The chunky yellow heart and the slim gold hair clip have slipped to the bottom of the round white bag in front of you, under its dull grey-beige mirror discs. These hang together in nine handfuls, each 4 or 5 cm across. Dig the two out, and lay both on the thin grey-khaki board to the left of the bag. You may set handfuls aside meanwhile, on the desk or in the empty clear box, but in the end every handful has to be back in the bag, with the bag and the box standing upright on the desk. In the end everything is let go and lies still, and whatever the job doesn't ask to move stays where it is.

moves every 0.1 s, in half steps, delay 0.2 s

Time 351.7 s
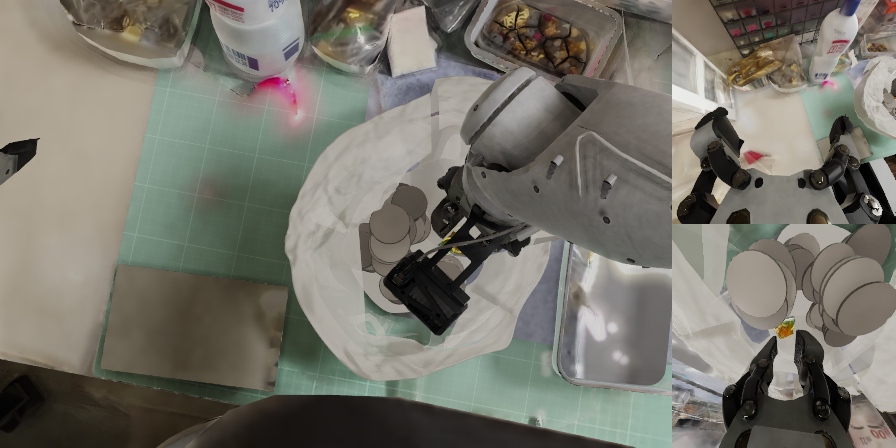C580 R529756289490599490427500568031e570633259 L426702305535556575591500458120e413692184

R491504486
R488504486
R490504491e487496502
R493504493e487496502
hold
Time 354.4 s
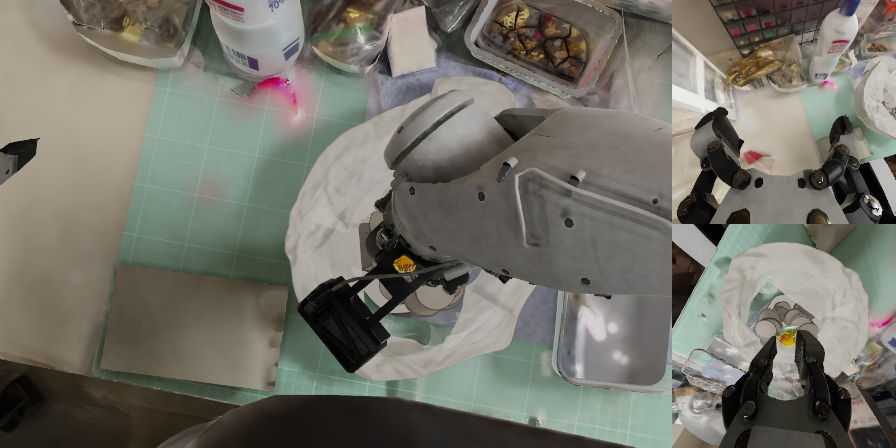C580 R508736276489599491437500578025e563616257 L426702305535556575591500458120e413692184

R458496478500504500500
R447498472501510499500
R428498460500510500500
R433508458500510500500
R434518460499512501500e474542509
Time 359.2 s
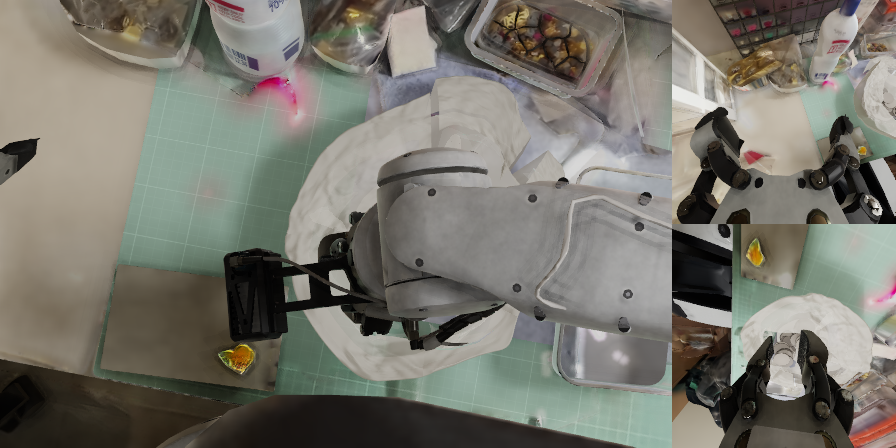C580 R501735273475597498488499599034e585641253 L426702305535556575591500458120e413692184

R543502515499510501500
R545502516499508501500
R556500521499510504500
R568502526500514503500
R545502519501510501500e531508474
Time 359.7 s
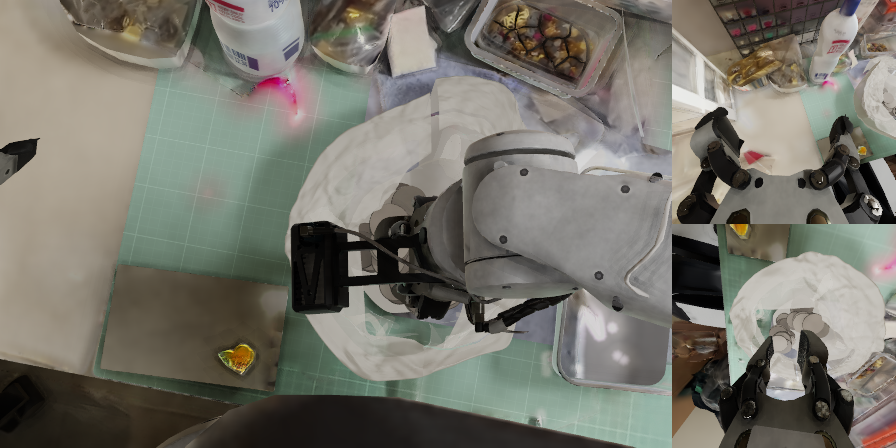C580 R515735278472596499498500600034e595641247 L426702305535556575591500458120e413692184

R535502515501506501500e524510479
R533502511500506503500
R533502514499508501500
R528500511499506501500
R522500509500506503500
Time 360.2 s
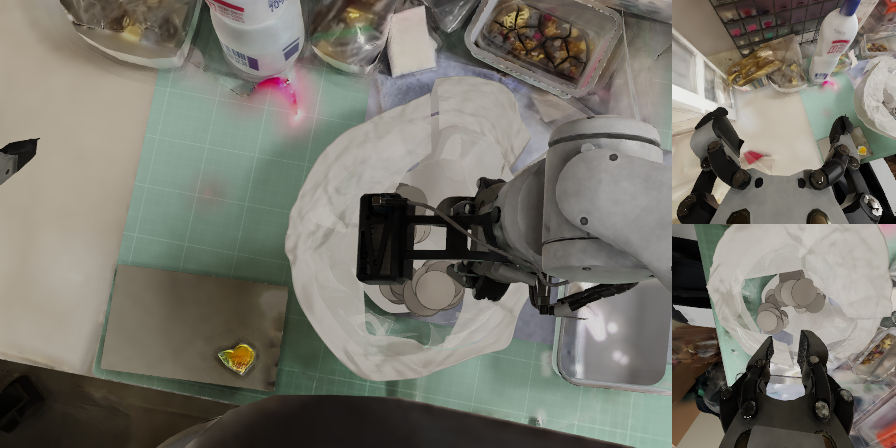C580 R525736282471596501505500600034e603642241 L426702305535556575591500458120e413692184

R519500509
R516500509
R515500508500502500500
R517500508
R516500506500504500500
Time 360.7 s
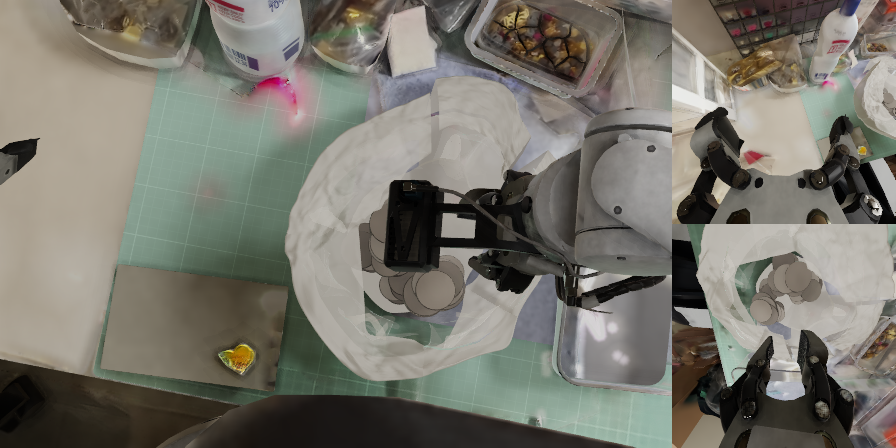C580 R529736284469595502507500600034e605642239 L426702305535556575591500458120e413692184

R510500507
R504500504
hold
hold
hold
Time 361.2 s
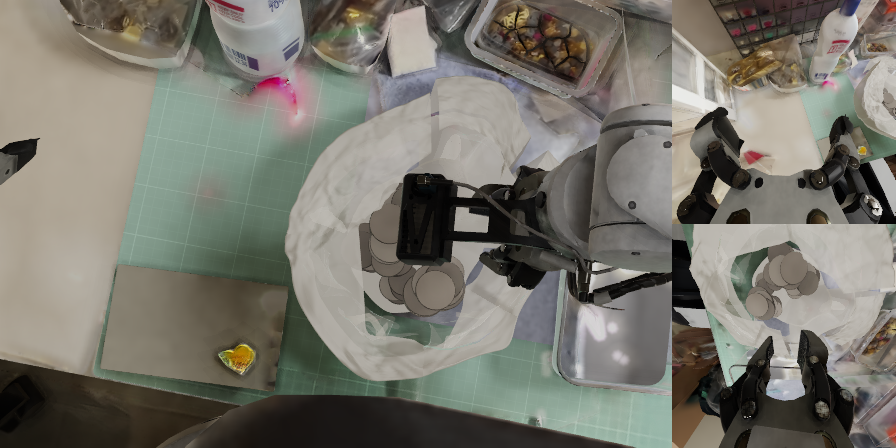C580 R531736284469595502509500600034e605642240 L426702305535556575591500458120e413692184

R473506506500502494528
R444510509502502489528
R445508502502498491518
R445510499501498490500
R442514505501500487500
R443508500500496492500
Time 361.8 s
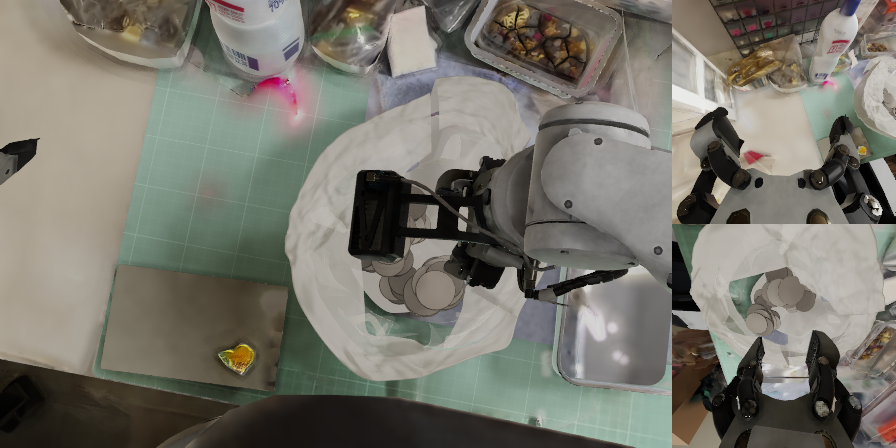C580 R523738286477597505511498599061e597643245 L426702305535556575591500458120e413692184

R459516501501498490500e457524521
R468526503501500490500e458530516
R463528496500500494500
R476518500501500496500
R489518498
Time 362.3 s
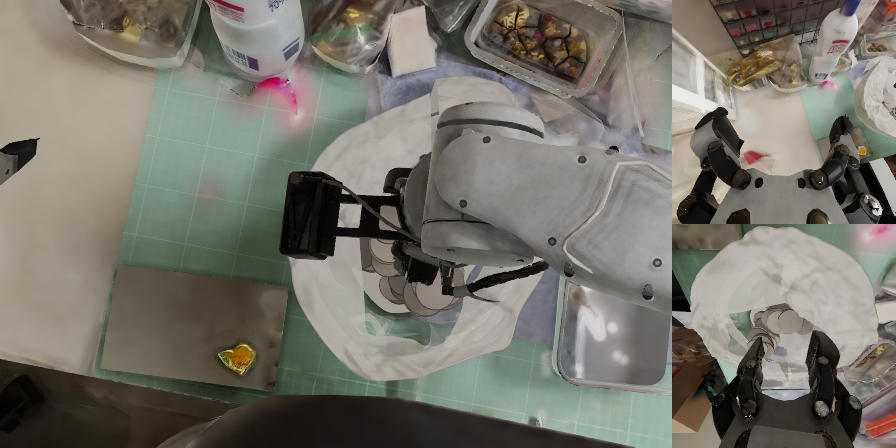C580 R512742287485599505510496599061e586647252 L426702305535556575591500458120e413692184

R497520497
R500522497
R498514496
R498514496
R497516497
